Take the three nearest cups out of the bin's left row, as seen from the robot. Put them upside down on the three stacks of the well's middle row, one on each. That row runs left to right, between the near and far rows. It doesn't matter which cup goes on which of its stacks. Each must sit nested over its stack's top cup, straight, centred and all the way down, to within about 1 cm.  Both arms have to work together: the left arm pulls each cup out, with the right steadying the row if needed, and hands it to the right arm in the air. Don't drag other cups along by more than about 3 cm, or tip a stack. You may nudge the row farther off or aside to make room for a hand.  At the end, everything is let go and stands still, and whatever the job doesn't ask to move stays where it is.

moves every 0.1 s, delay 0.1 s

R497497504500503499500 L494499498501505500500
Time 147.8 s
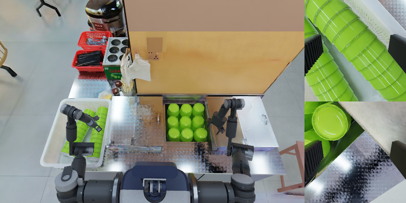C558 R606814381499600493569495428075e622788336 L396797387500596526569519430075e369785339

R496495507501506499500 L488499495501510500500
R490488516502512498500 L472496489503520500500
R485484524502518497500 L461495484505530500500
R479479529503521497500e479478522 L449495480505534501500
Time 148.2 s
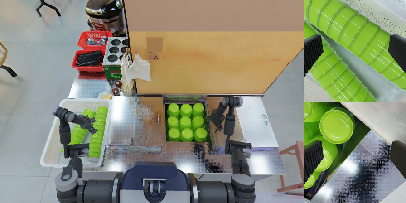C558 R603811386501600494557495418075e617785340 L389795384507595529547523415075e360785333

R477476532504524496500e477474523 L443494477505538501500
R479476532504522496500 L440493477506538500500
R478477530503521497500 L441493477506538500500e452483450
R479478528503520497500 L444497473505538501500
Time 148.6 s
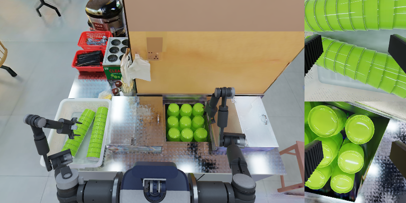C558 R595802399505600498524497403075e607776349 L367792376525593529487532406075e338782314

R479479526503518497500 L447501469505538501500
R485486518502512498500 L454509464505538500500
R490491511501507499500 L459516459504538500500
R497496505500504499500 L463520455504539500500
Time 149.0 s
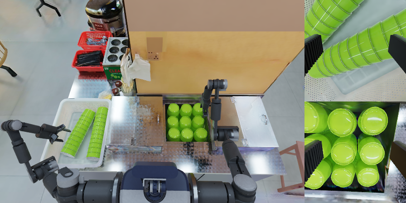C558 R588794409509600500500500400075e597767354 L347794363538591517434540437075e325776297

L465522454505539500500
L468521458504534500500
L472518462503530501500
L481513473502521501500
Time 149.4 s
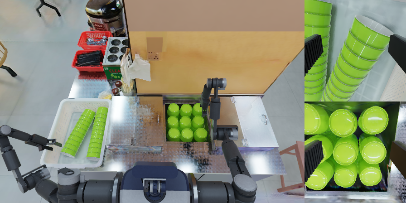C558 R587794410510600500498500400075e596765355 L332803345543590500410542489075e319771285

L488508483501512500500
L494504492500505500500
L498501498
hold
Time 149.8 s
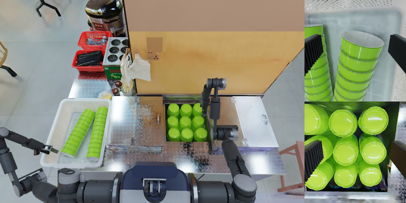C558 R588794410510600500498500400075e596765355 L328806339541591494409542505075e318769281

hold
hold
L505506500503500497460
L510511500506501495460
L519521497510502492465
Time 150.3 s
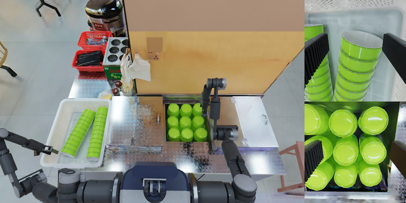C558 R588794410510600500498500400075e596765355 L329807339543590497410543506054e318771278

L526529496513502489485
L526532495508501491500
L524531496504500494500
L519524502503500497500
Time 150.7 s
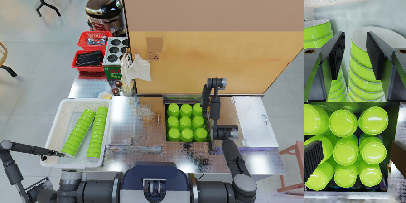C558 R588794410510600500498500400075e596765355 L338818339554584508416553515027e325782270

L516520505
L511512510502499499500
L508507513504498499500
L508507510504498499500
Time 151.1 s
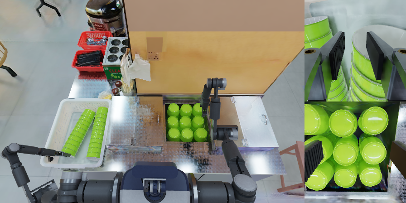C558 R588794410510600500498500400075e596765355 L344825342556582512417554516027e330789268

L508509506503498499500
L509513503
L511515500
L509511499
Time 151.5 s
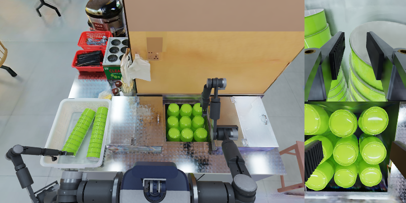C558 R588794410510600500498500400075e596765355 L347829344556581516417554516027e333792266

L506507500
L503504500500500500473
L501501500500500500473
L500500500500500499486
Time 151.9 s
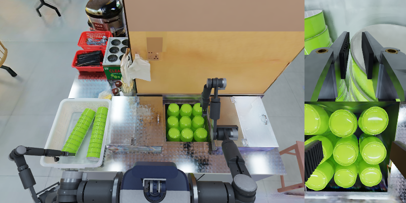C558 R588794410510600500498500400075e596765355 L349832344556581516417554516012e335794266

L500500500500500500493
L500500500500500500493
L500500500500500500493
hold
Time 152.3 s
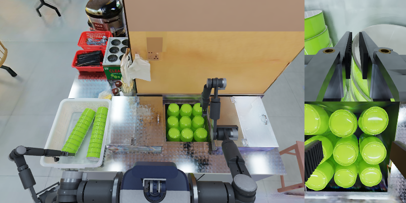C558 R588794410510600500498500400075e595765355 L349832344556581516417554516009e335794265

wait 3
R496499500500500502500 L499499498
R493498499500500504500 L499499496498500500493
R486497498499499507500 L498497491494500501493
R480496498499499510500 L496494488491500502493
R475495497499499513500 L495492485491500503493
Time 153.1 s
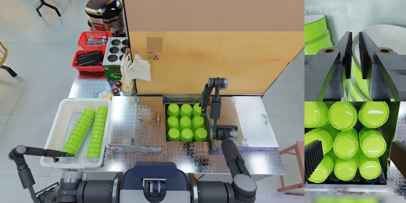C558 R584793410502600500499500400075e594765355 L349831341555582512417554513009e333793266

R472494497499499514500 L494491482490500503493
R472494497498500514500 L494492481493501502493
R471494496498499515500 L494492482
R471494496499499515500 L495481484
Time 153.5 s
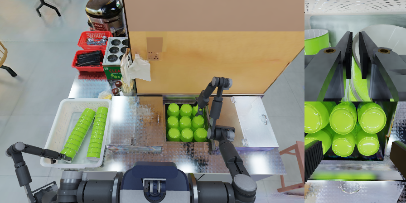C558 R572790409481598498500498400075e590765355 L346828334553585501415552507008e329788267

R471494496498499515500 L496470487
R471494496498499515500 L496456493
R471494497498499515500 L497445497501502501494
R471494496498499515500 L499440504504505502494
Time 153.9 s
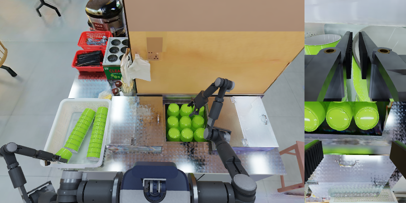C558 R560787407460591495503496400075e584766355 L346813328553585500415553507008e326783267

R471494496498499514500 L502439509505505501494
R472494496499499514500 L515453526507508501494
R474494496499499514500e494508495 L526468543509512501494e498489551
R473495496498499514500e495508495 L535477553511514500494e507496562
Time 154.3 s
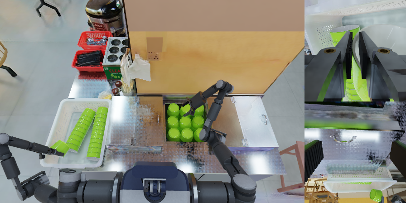C558 R547784406441580493506496400075e579767353 L350791335552585501416551520008e320774280

R473495496498499514500 L541483561512515500494
R472494496498499514500 L543485562511516500494
R471494496498499515500 L544484561511515500494
R471494496498499515500 L545484561511515500494
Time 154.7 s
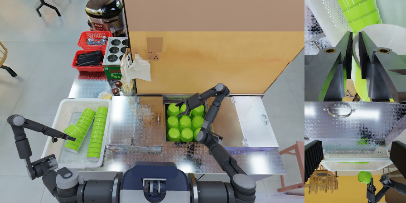C558 R536781405425566491508495400075e575770351 L367785359553585502424546545008e326772305

R471494495498499514500e493511492 L545485560511516500494
R471494495498498515500e495512491 L551487549510515500494
R474496495498498514500 L557489539510514500494
R473494496498499514500 L566493523510515500494
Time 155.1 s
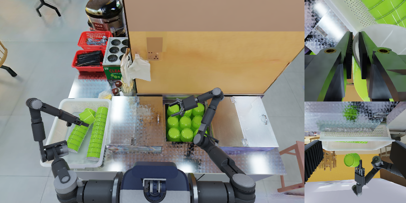C558 R524778403413548488511495401075e570774348 L388780382553584504436537567008e339769327

R471494495498499515500 L573496509509514500494e540511532
R474495495498499513500e494512490 L579498504509514500494e545512530
R477495496498499512500e499513490 L584498503510515499494
R485499497499499508500 L582498502509515500494
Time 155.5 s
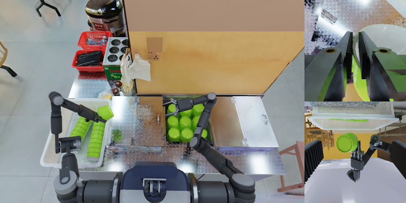C558 R512775402405528486514497401075e565778344 L418778386554584505452526584007e355772340

R491500498499499505500 L578498502509515500494
R495499499 L577498502509515500494
Re511508498 L576499501508514500494
Re514509498 L574498501508513500494
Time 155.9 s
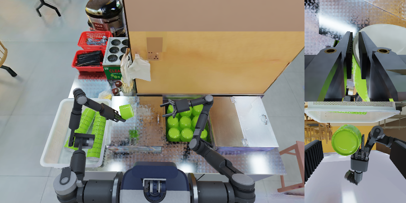C558 R508774402403521485515497401075e565780342 L451778388556583505470514594007e373772349

R502505499 L572498500508513500494
R501502500 L553498499506510500494
L535499499504506500494
Re510505499 L517499500502503500494
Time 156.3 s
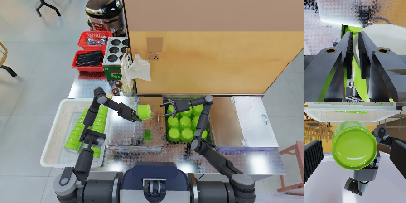C558 R508775402403521485515496401075e568782342 L477777388556582504486504599007e389770355

Re509505499 L504499499
R502503499
hold
hold
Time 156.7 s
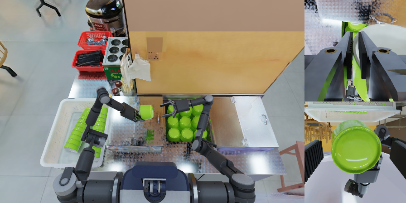C558 R509774402403521485515496401075e569782342 L480777387556583504488503599007e391769355

hold
hold
hold
hold
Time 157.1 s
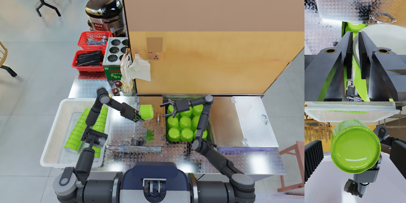C558 R508774401403521485515497401075e570783341 L480777387556583504488503599007e391769355

hold
R497499497500501500460
R495497494500501500460
R491495487501502500460
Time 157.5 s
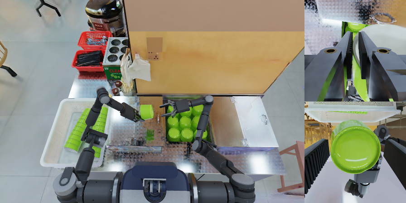C558 R508774401403521486514496401054e569784340 L480777387556583504488503599007e391769355

R487493483501503500478e495518482
R485493480501503500500e498521479
R487496478501503500500
R486496482501503501500
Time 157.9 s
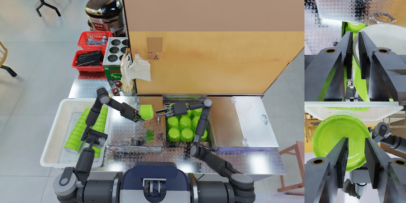C558 R503771394403522490509497400020e566790334 L480777387556583504488503599007e391769355

R484496484501503500500e500515483
R485499490e510514489
R489506495
R491504498
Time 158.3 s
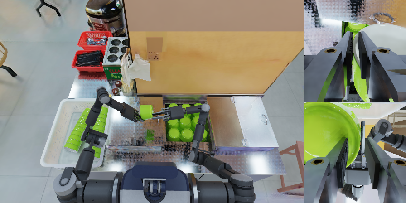C558 R497769389402521494506499400020e566795328 L480777387556583504488503599007e391769355

R492501498e513506499
R495501499e519507500
R498505499
R498502499500499500480
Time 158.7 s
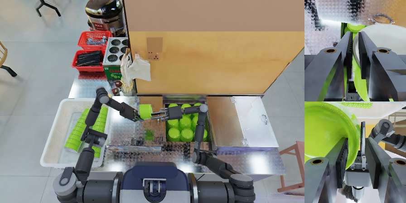C558 R494770389402521495505499400021e569797327 L478777388556583504487503599007e391769355

R499500499500499500480e505502500
R499500498500500500490e505502500
hold
hold
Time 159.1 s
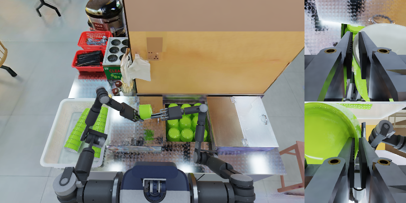C558 R494770389402521495505498400005e571797327 L478778388555583504487503599007e391769355

hold
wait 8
L502500500500500500520
L502499500500500500520
L501499500500500499517
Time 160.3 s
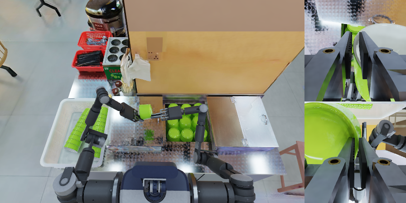C558 R494770389402521495505498400005e571797327 L479778388556583504488503599016e391769355

hold
hold
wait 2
R504499500 L496501500
R508498500 L493502500
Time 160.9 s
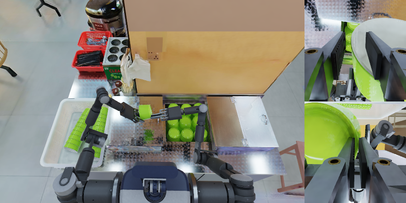C558 R494770389402521494506498400005e572798327 L479777388557582505488503599025e391769355

R518501503500500497496e523500508 L480503500499499501500
R527503505500500495496e531499513 L469505499498498501500
R540511509501500488496 L453505500497494501540
R548515512500500484496 L440505499494491502540
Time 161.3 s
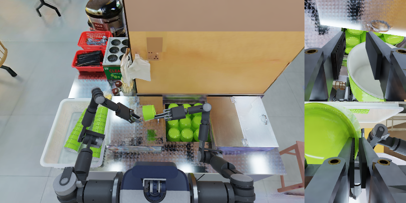C558 R502772389404527493507497400005e580797331 L469778388556583504485505599031e384771353

R556520517501501479496 L430504498492488502538
R562526520501501475496 L424504498491487502519
R565526521501501474496 L421504499491486502508
R565526520501501473496 L421503499491485503500
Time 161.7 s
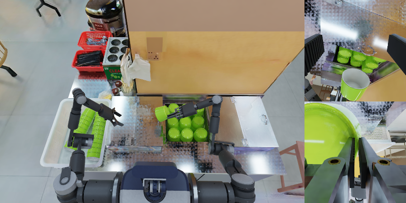C558 R526782395418556493505495400004e597788341 L440780387552585503469516594074e368772347

R563525519501501474496 L421503497490486503500
R560523518501500476497 L421503497490486502500
R559522518501500476497 L418504495490485503500
R558522518501501476497e518475510 L415505492489484503500
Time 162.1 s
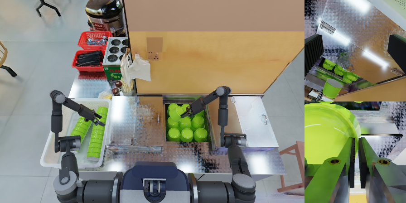C558 R552794402445583493503494400004e611776348 L407782385548588500450528582074e350769338

R560524517500501475497e515478508 L421509484489483503500
R561525517500501475497 L427512478489483503500e471497470
R554527514500500478497 L429516471488483503500e473499467
R546529511500500482497 L433518466488483503500
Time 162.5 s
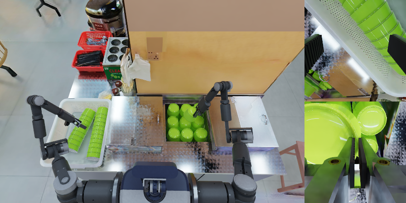C558 R578806408479597493500493400004e618768350 L374786379544590497431537562074e336766326

R533530506500501487497 L432520464487482504500
R523531502500501492497 L432519463487482504500
R516529500500500495497 L435520465488484503500
R513527499500500496497 L438522467489485503500
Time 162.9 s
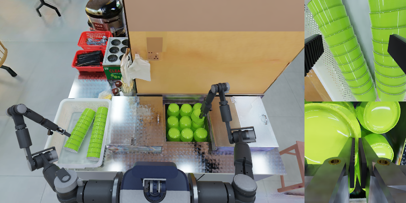C558 R591818411496600494498494400004e622768349 L346794364541591490416542535074e325764311

R509519499 L451523472492489502500
R506513498499500498497 L463523478495493501500
R504507499 L477518486497496501500
R501501500 L489513492
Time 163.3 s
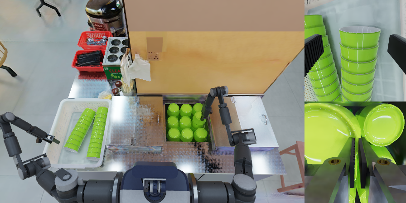C558 R594826410500600493498493400004e623771347 L327803355540591487411542519074e319762301

L495506497
L499502499
hold
hold
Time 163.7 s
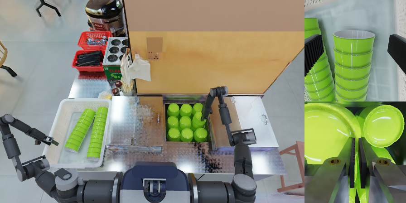C558 R595826410500600492498492400004e623771347 L325806354540591487411542518074e319762298

R500501501 L505504498503498498460
R500502501 L511507496507496496460
R500504500502500499497 L521516489512492493465
R500506501 L530523485516488490485
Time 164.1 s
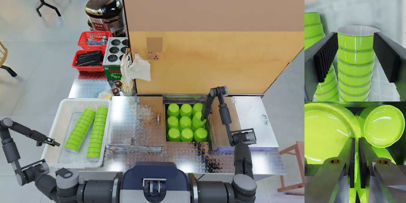C558 R595826411500600493498493400004e623771347 L329807354545589497412544518035e319767290

R500508501502500499497 L532529480515488490500
R501509501 L533532481514489490500
R501510500501500499497 L529532486508494493500
R500511499 L524531491502497496500
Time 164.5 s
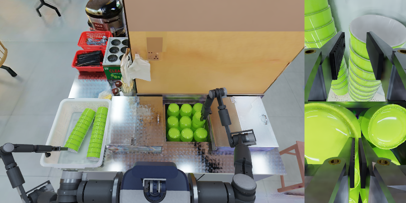C558 R594829411501600496498496400004e623773346 L341818349555580525416553515027e327785265

R500511499 L519525497
R500511500 L516522499
R500512500 L513517503
R500513499 L511514505
